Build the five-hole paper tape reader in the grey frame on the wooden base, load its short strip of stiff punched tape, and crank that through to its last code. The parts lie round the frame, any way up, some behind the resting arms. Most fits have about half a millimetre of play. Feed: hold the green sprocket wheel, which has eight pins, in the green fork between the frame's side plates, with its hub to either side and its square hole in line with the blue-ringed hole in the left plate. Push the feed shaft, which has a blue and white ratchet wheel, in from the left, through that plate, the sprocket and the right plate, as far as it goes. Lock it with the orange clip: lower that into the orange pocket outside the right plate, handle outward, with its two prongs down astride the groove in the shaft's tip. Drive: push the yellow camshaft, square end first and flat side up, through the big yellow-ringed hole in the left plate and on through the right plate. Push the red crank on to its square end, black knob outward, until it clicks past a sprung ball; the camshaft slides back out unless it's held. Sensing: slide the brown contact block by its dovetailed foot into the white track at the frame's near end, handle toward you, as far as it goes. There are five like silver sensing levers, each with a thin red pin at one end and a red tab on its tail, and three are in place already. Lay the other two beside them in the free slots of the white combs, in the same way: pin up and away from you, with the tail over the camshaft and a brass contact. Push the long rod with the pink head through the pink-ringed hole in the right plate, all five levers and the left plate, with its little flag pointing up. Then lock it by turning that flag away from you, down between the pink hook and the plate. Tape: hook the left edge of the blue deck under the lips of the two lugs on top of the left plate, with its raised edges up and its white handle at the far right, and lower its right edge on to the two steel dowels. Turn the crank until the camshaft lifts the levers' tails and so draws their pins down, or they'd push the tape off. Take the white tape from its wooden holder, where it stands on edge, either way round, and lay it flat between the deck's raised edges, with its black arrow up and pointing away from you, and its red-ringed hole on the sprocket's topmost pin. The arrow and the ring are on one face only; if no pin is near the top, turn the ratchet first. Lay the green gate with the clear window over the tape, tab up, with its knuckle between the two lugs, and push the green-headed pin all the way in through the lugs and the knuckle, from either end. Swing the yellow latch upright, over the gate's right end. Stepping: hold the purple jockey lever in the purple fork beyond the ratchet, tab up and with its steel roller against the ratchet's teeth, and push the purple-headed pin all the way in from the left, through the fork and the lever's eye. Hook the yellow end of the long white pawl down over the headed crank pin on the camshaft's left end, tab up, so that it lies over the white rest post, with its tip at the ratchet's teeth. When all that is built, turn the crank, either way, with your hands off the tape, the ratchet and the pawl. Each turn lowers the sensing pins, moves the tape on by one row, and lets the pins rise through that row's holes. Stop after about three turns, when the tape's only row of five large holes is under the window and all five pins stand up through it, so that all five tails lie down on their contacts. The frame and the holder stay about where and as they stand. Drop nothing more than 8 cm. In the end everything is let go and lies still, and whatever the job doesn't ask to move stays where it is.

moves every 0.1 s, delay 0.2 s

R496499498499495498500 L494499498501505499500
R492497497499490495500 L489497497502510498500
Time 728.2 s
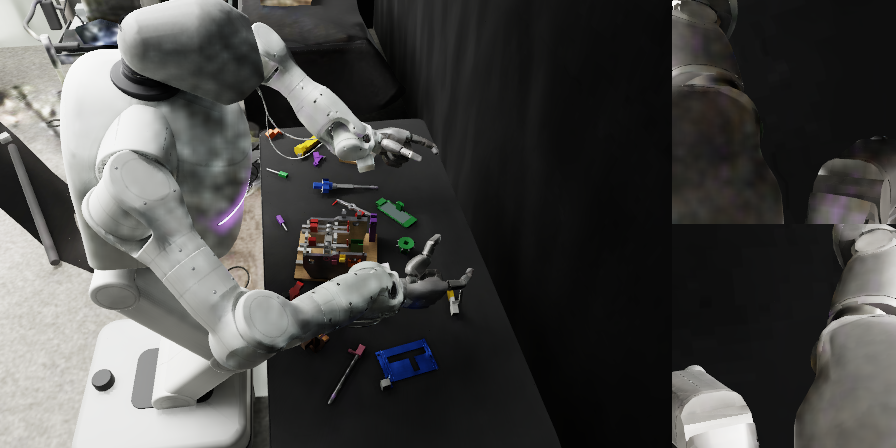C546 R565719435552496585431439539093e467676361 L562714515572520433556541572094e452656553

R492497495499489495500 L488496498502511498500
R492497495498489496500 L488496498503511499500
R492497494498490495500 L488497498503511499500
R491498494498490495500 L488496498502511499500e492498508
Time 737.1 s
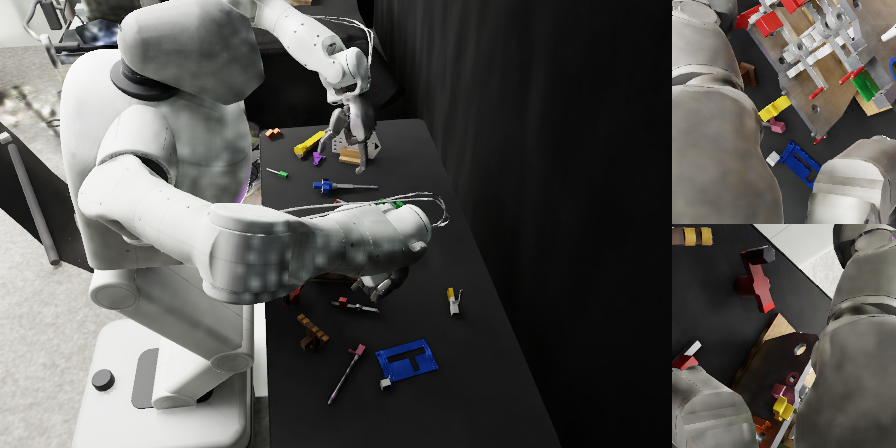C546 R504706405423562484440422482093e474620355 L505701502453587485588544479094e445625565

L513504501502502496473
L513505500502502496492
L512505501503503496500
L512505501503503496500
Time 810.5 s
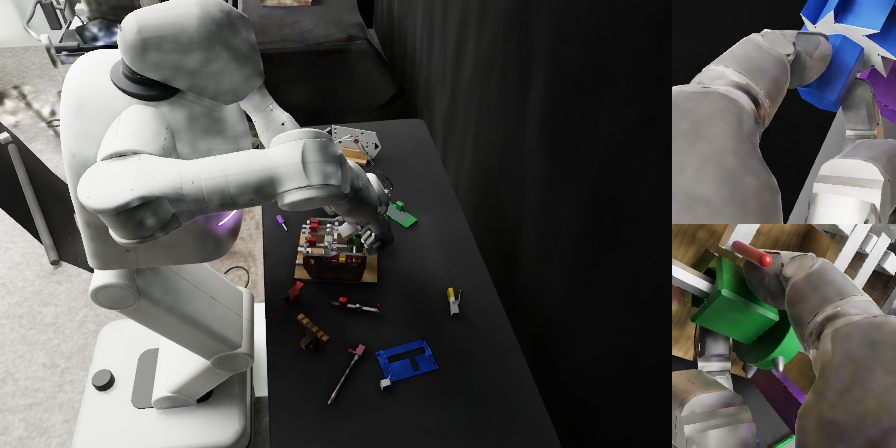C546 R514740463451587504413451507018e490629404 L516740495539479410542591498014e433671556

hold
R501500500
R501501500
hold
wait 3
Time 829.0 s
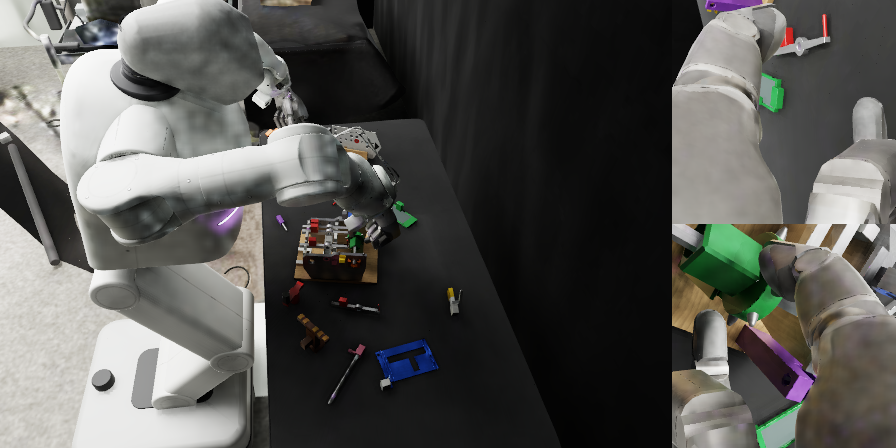C546 R517735463451587504413451507031e489626404 L471731562500544410538583541052e407631576

L491499512503500501500
L491499511503500501500
L491499511503500501500
L491499512503500501500
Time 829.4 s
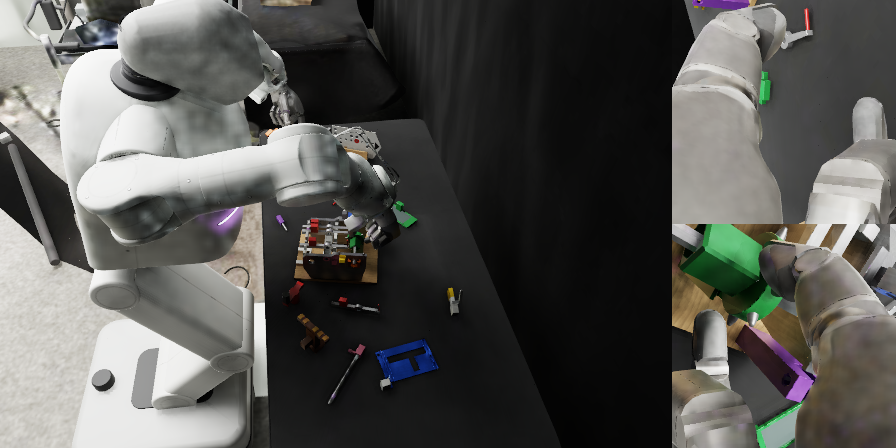C546 R517735463451587504413451507031e489626404 L468731567500547412536582544052e406630576

L491499512503500501500
L492499510
L492499510502500501500
L491499511503500502500
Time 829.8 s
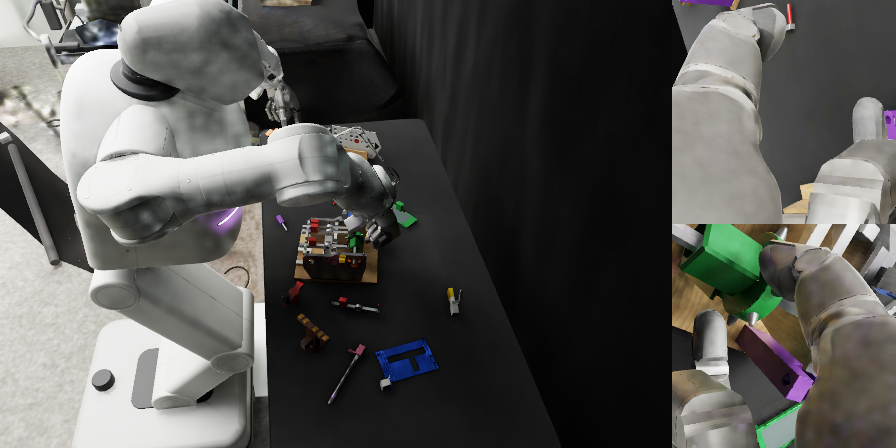C546 R517735463451587504413451507031e489626404 L464730571500550414535581547052e404628576

L491499512503500502500
L491499512503500501500
L491499511503500501500
L491499511503500501500
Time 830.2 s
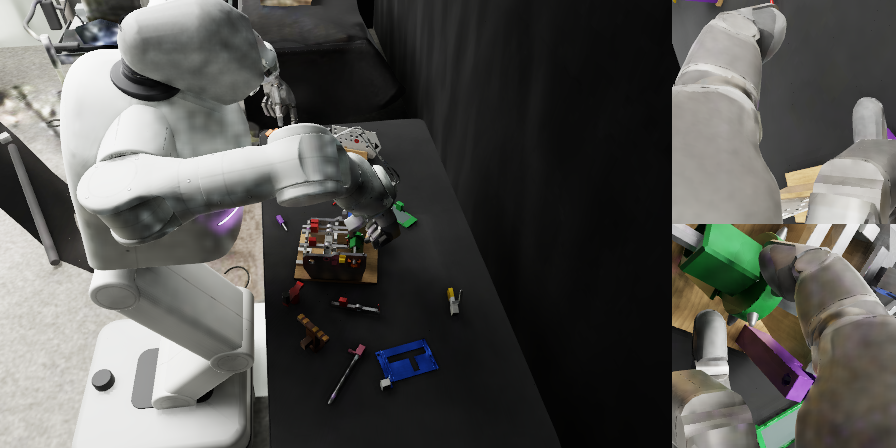C546 R517735463451587504413451507031e489626404 L460730576499554416534580550052e403627576

L492499512503500501500
L492499511503500501500
L492499510502501501500
L491499511502501502500
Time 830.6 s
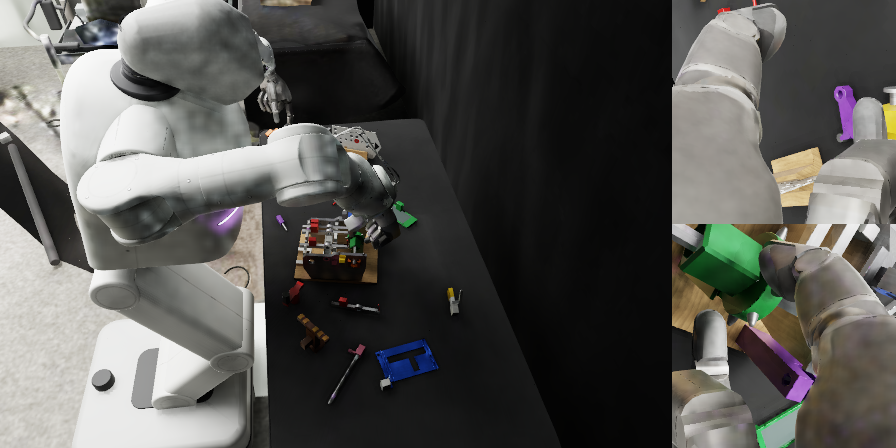C546 R517735463451587504413451507031e489626404 L457729581498557418532578554052e402625576

L491499511503500502500
L491499512503500501500
L491499512503501501500
L491499511503501501500
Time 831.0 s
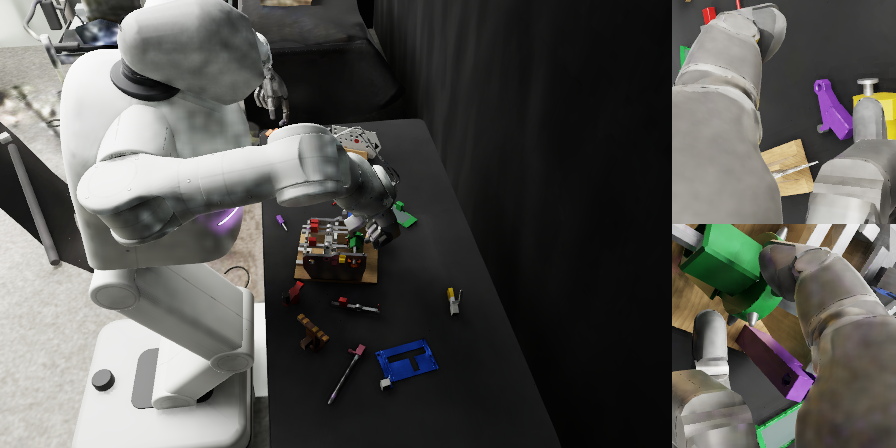C546 R517735463451587504413451507031e489626404 L453729586496560420531577556052e401624576

L492499511503500501500
L492499511
L492499511502500502500
L491499511503501502500
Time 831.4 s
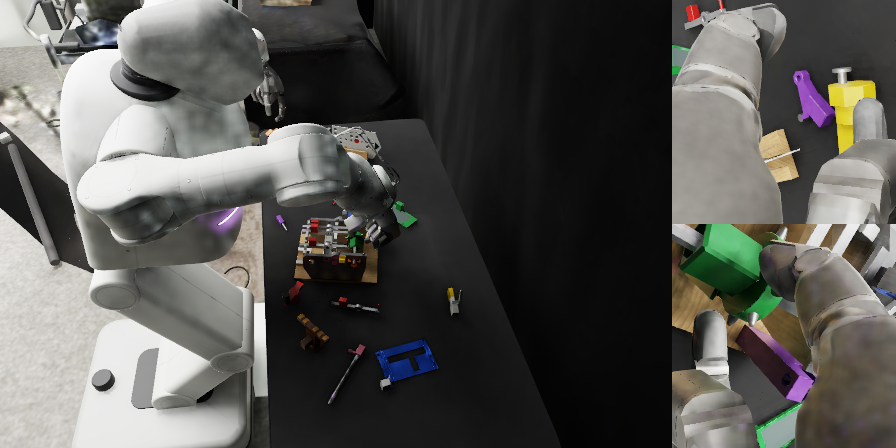C546 R517735463451587504413451507031e489626404 L450728590495563422530575559052e400623576

L491498511503501501500
L491498511503500501500
L491499511503500502500
L491499512503501502500
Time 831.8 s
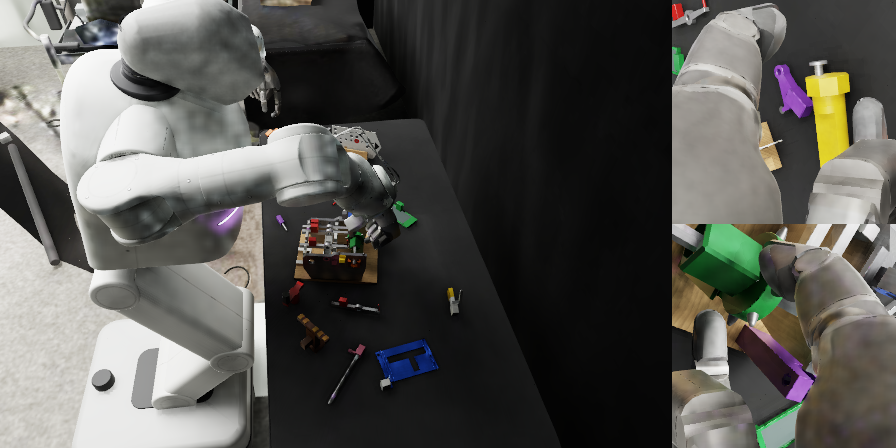C546 R517735463451587504413451507031e489626404 L446728595493566425529573561052e399623576

L491499511
L492499510502500501500
L493499509503500502500
L493499509503501501500
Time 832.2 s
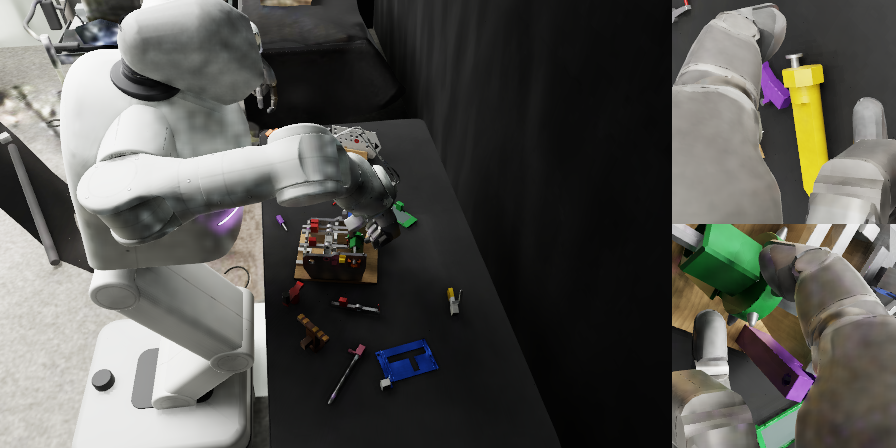C546 R517735463451587504413451507031e489626404 L443727599492568427528572563052e399622576

L494499508
L494499507502500501500
L495500506
L495500506501500501500
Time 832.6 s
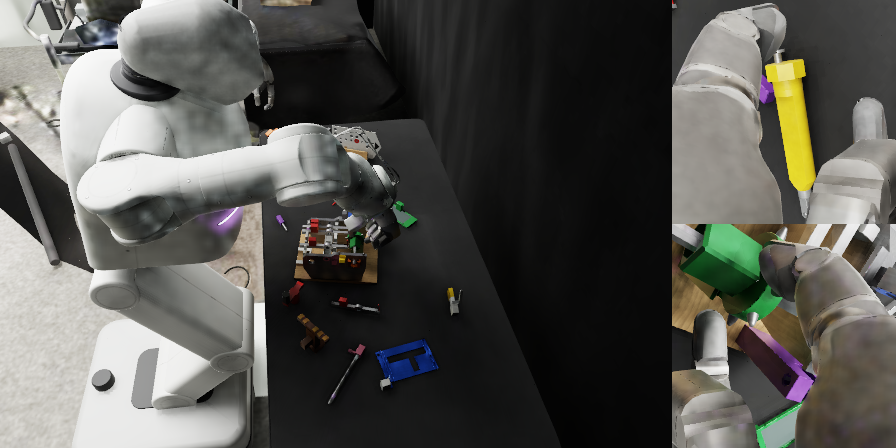C546 R517735463451587504413451507031e489626404 L440727603490570429527570566052e399622576

L496500505501501501500
L496499505
L497499504501500501500
L497500504
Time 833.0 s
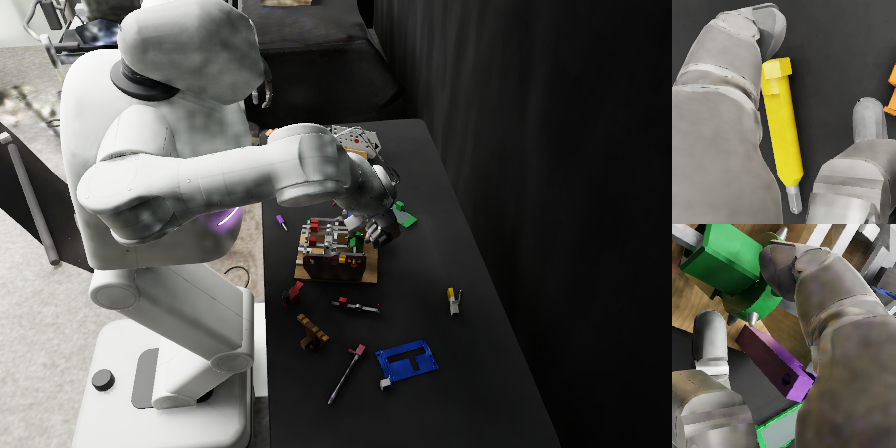C546 R517735463451587504413451507031e489626404 L439727605489571430527570567052e399622576

L497500504501500501500
L497500503
L497499503
L497499503501501500500
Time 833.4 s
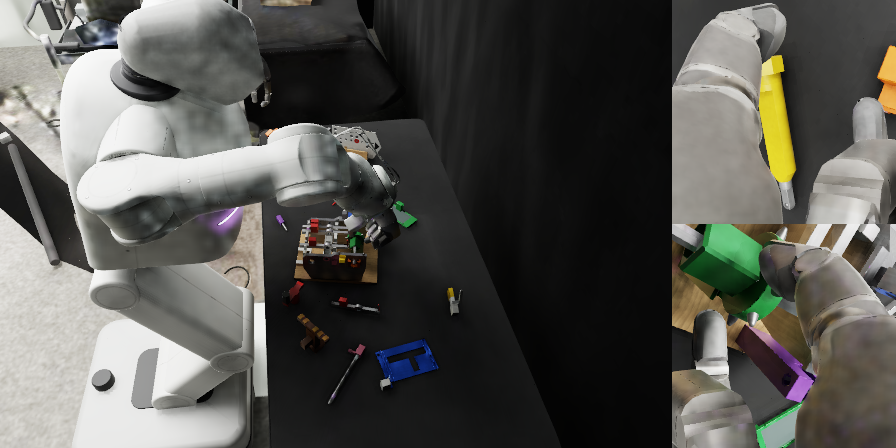C546 R517735463451587504413451507031e489626404 L438726606489572431526569568052e399622576

L497500503
L498500503501500501500
L498500503
L498500503
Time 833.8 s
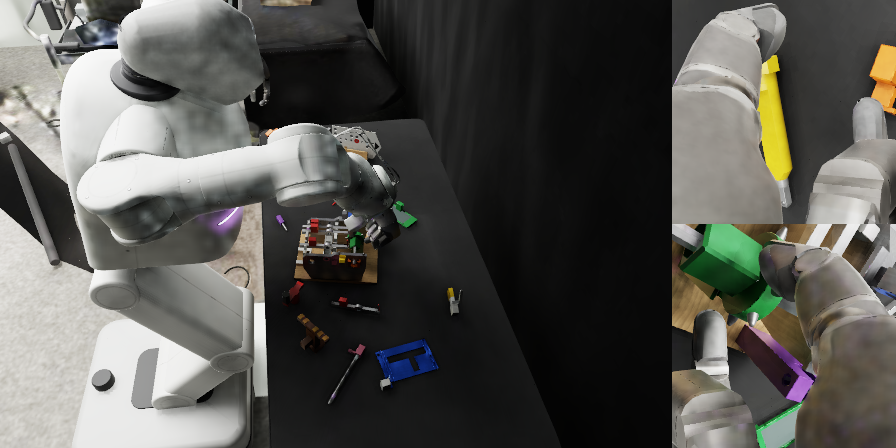C546 R517735463451587504413451507031e489626404 L436726608488572432526569568052e399622576

L497500503501501500500
L497500503
L498499503501500501500
L498500502
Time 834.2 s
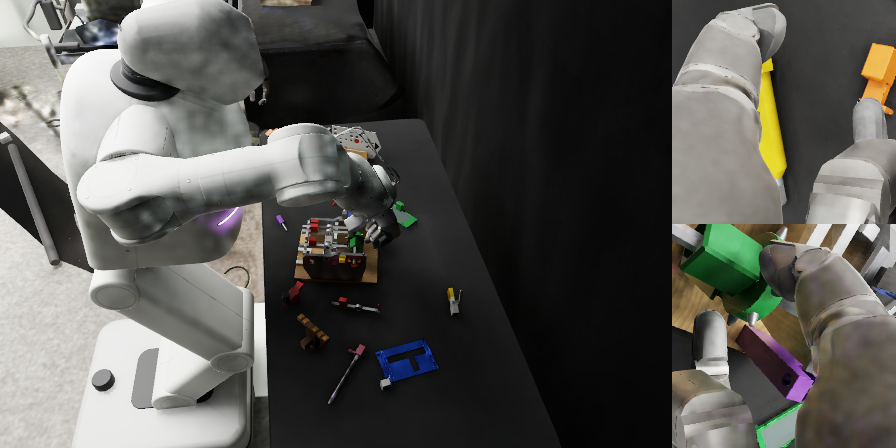C546 R517735463451587504413451507031e489626404 L436726609488573432526568568052e399622576

L499500501
hold
hold
L500500500500500500485
L500500500500500500485
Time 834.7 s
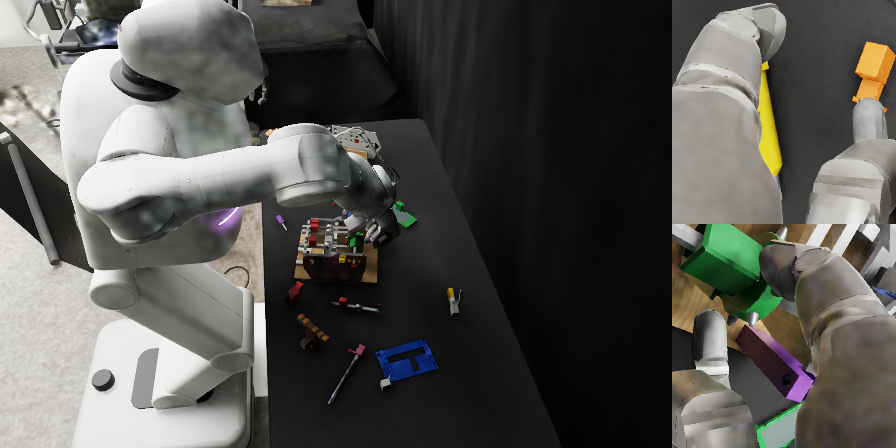C546 R517735463451587504413451507031e489626404 L435726609487573433525568569052e399622576

L500500500500500500495
hold
hold
hold
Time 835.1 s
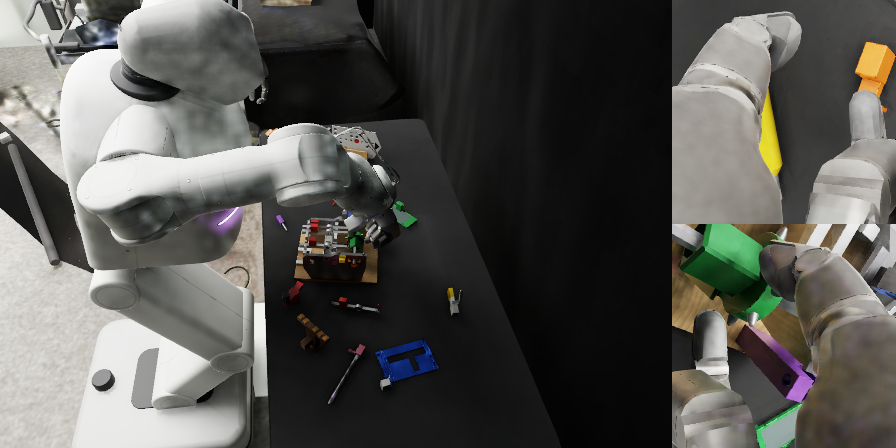C546 R517735463451587504413451507031e489626404 L435726609487573433525568569039e399622576

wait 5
L500501500e500500500
L502504498501499500500e500501500
L505508496e500502500
L508512495501497500500e502505501
L511515493502495500500e502506501
L512517491502495500500e503506501
L514517490502495500500e505507501
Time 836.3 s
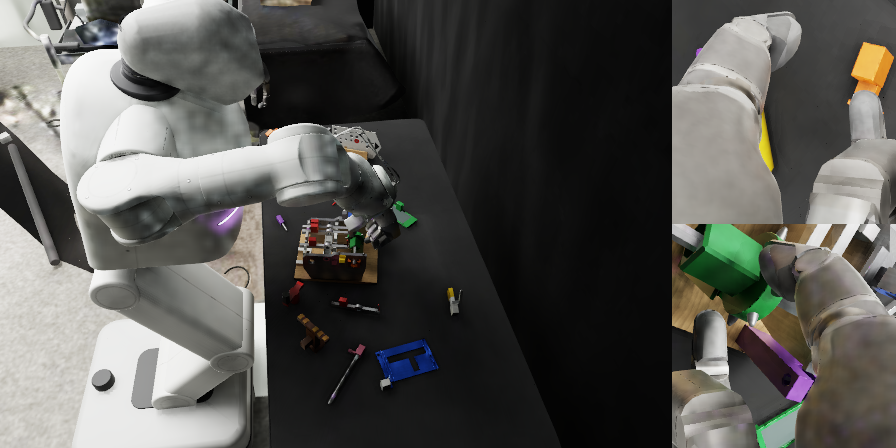C546 R517735463451587504413451507031e489626404 L438732607489574434521566572039e400624576

L515518490502494502500e506507501
L515517490503493503500e508506501
L515515490503493503500e509504501
L514513492504492503500e511502501
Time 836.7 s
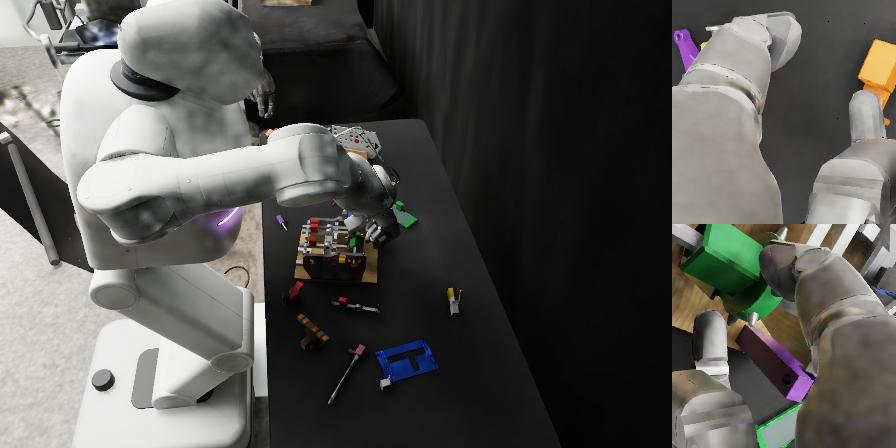C546 R517735463451587504413451507031e489626404 L444739603493577436513564576039e402626576

L514510493504492504500e513499500
L514506495504492504500e515496500
L517501498505492504500e515493500
L514498500506491505500e514492500
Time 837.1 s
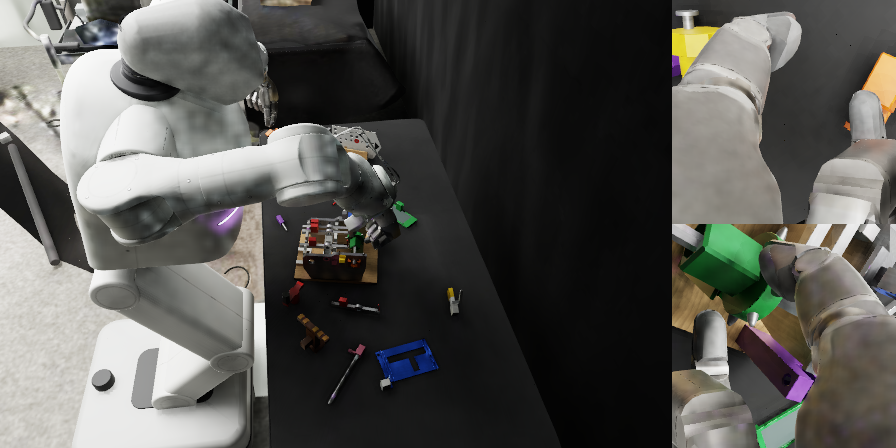C546 R517735463451587504413451507031e489626404 L446745599494580440499560580039e406627576

L512495502506491504500e510491499
L505495503505491505500e507492499
L502494503505492504500e506492499
L500494504504493504500e505493499
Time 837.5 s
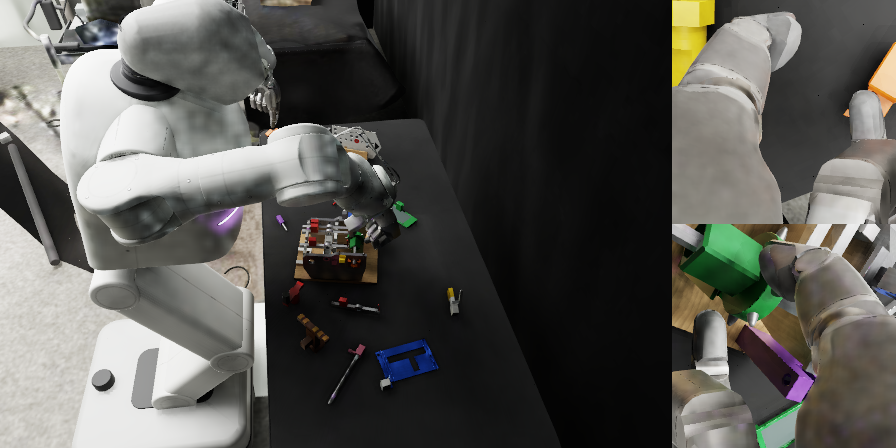C546 R517735463451587504413451507031e489626404 L449744600494584447482552584039e410624576

L501494504503494503500e504495499
L498496503502496502500e502496499
L500497501501497501500e501498500
Le501499500
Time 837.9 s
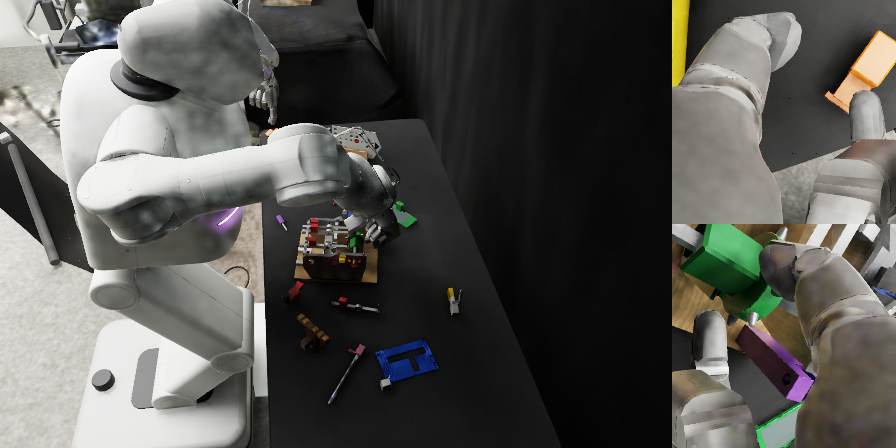C546 R517735463451587504413451507031e489626404 L448742602494587450472546584039e412622576

hold
hold
hold
hold
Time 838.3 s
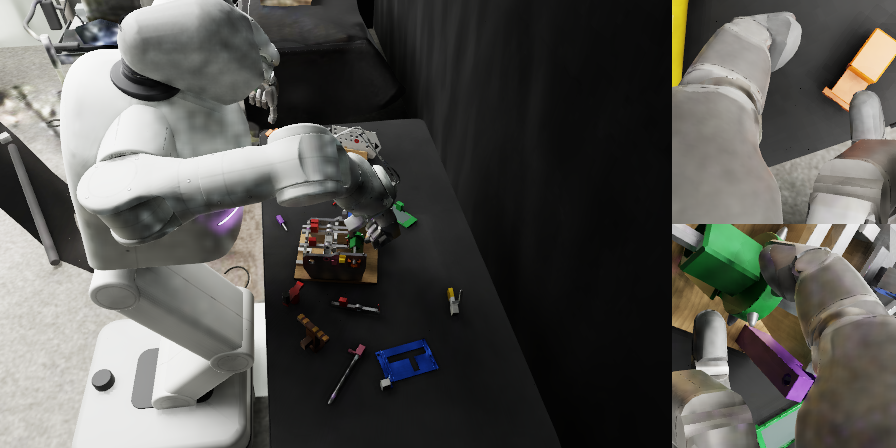C546 R517735463451587504413451507031e489626404 L448742602495587451471546584039e414621576

L502500501501499501500e505499499
L504500503504497502500e514496498
L507500505507495503500e525493496
L510501505509493504500e535493493
L509503504511492506500e543495489
L507505501512492508500e548498485
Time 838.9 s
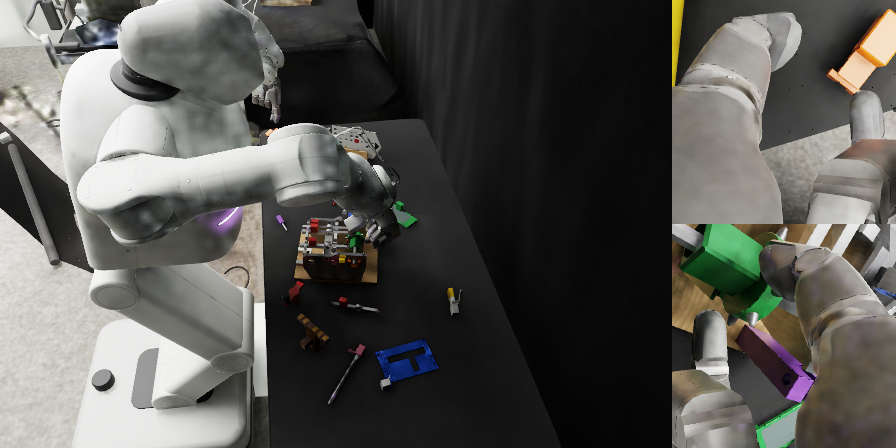C546 R517735463451587504413451507031e489626404 L451742603495590457464538585039e421619574

L506508498513492508500e549503481
L503510494514492508500e547508478
L499510491513492508500e542511477
L496509490511494508500e534513478
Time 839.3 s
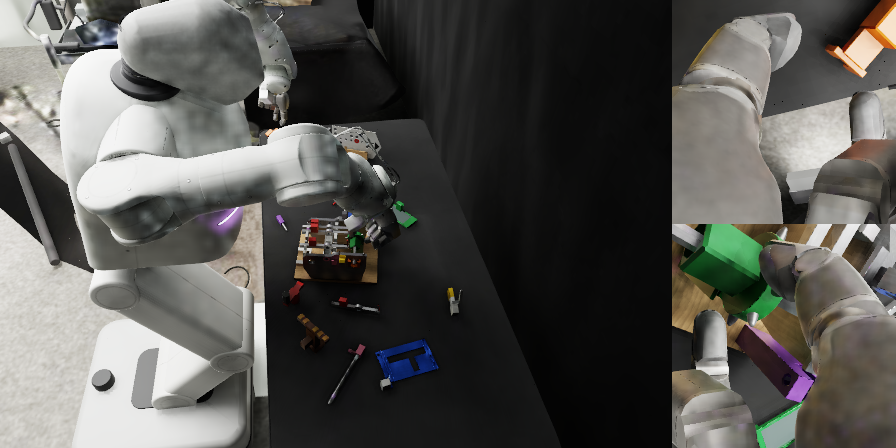C546 R517735463451587504413451507031e489626404 L454745603490597477447514584039e442620566

L495508492509496506500e525512482
L496505495505498503500e515508489
L498502498e505503496
hold
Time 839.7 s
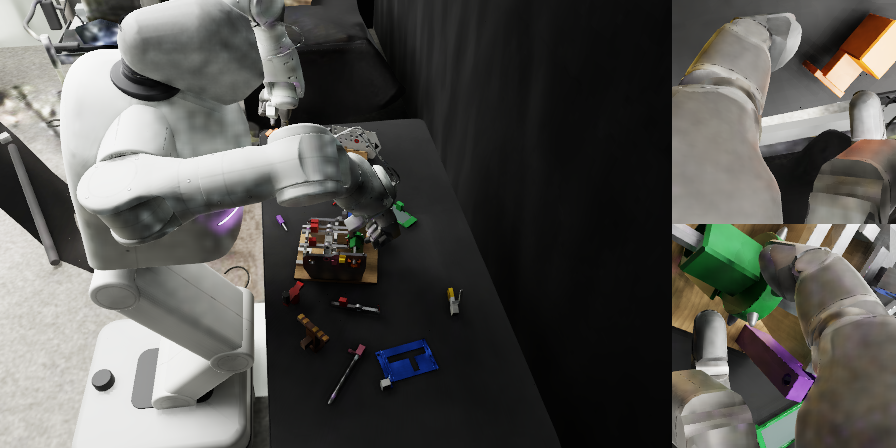C546 R517735463451587504413451507031e489626404 L452748600483598488440499580039e453624559

hold
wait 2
L499502504501500501500
L497505508
L496505509502500501500
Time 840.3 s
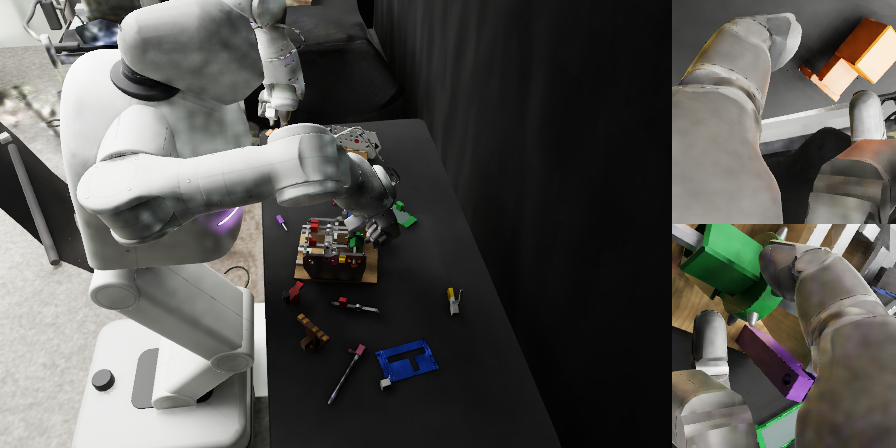C546 R517735463451587504413451507031e489626404 L452749601482598489440498580039e455625558

L496505508e512510489
L497505507501500500500e514510487
L499504506501501501500
L497503505
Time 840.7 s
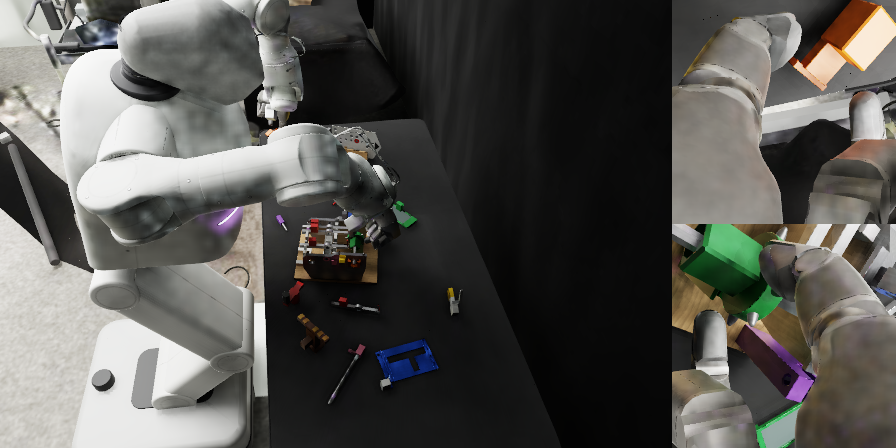C546 R517735463451587504413451507031e489626404 L451751604482598492440496580039e457629556

L498504503501500500500
L500505502e507508493
L501505502e508509491
L502505501
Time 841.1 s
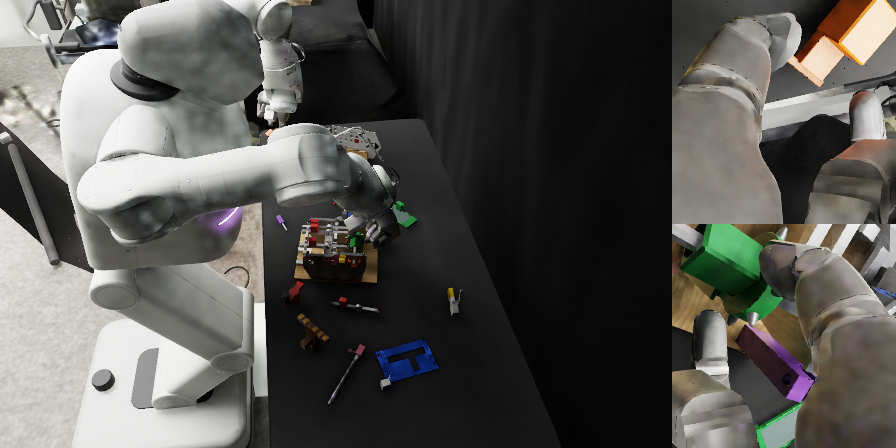C546 R517735463451587504413451507031e489626404 L450753606481598493440494580039e458632555

L500504501
L500504500
L500504501e505507493
L500503501e506507492
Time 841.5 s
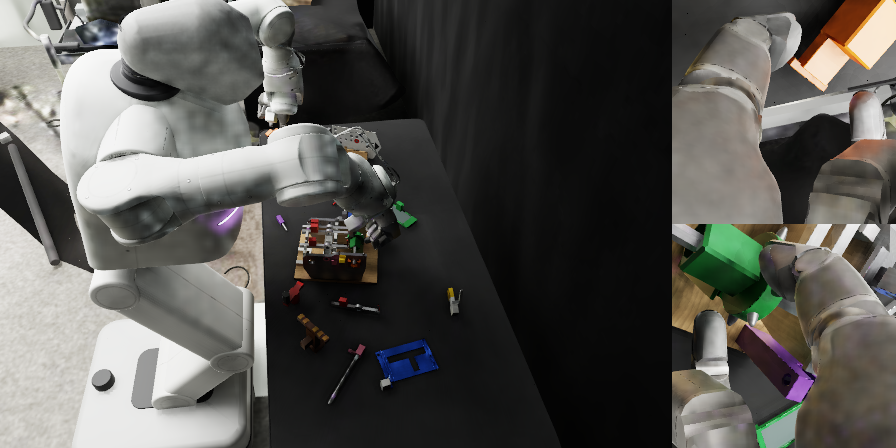C546 R517735463451587504413451507031e489626404 L450755607481598493441494580039e460634552

L501503500
L500503500
L500503500
L501503500
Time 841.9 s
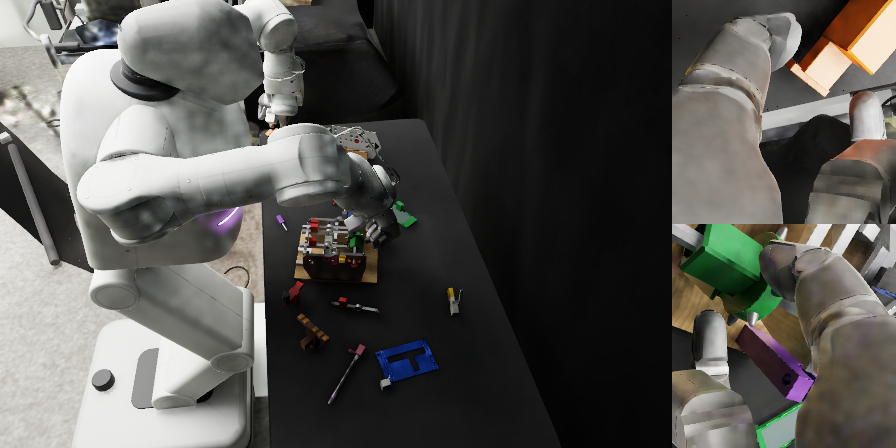C546 R517735463451587504413451507031e489626404 L450756607481598493441494580039e461637551

L501504500e505507493
L500504500e505508492
L501504500
L501503501
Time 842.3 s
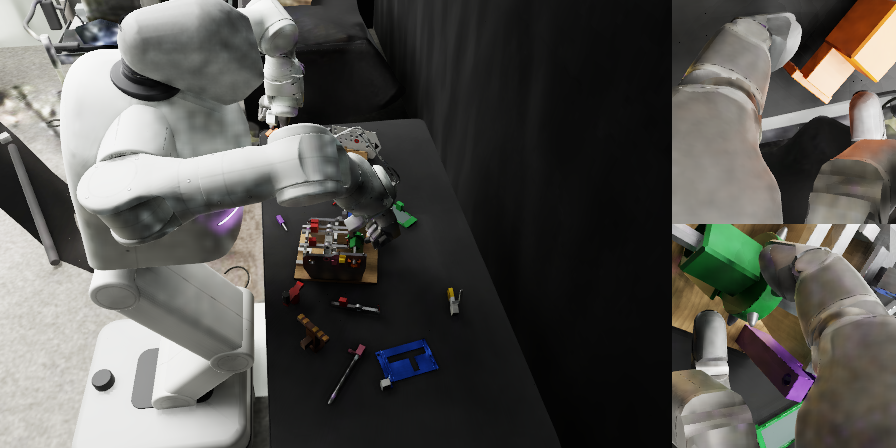C546 R517735463451587504413451507031e489626404 L451757607481598493441494580039e462639549

hold
hold
hold
L500501499500500500461
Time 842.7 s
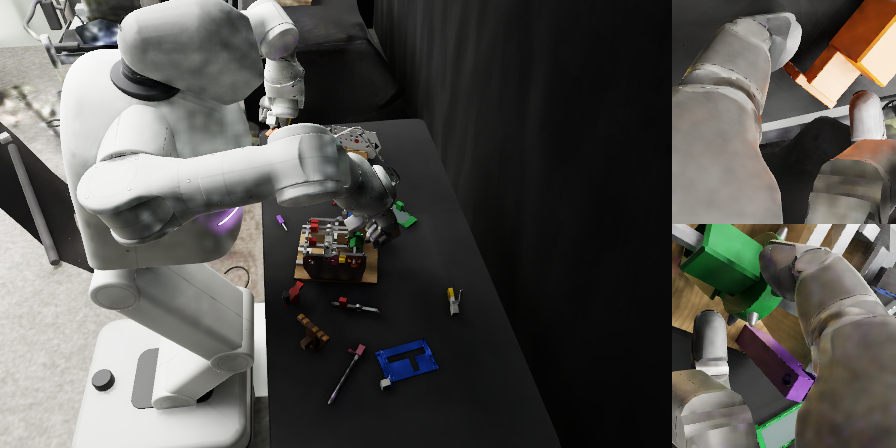C546 R517735463451587504413451507031e489626404 L451758608481598493441494580039e462640549

L500500500500500500461
L500500500500500500491
L500500500500500500491
L500500500500500500491
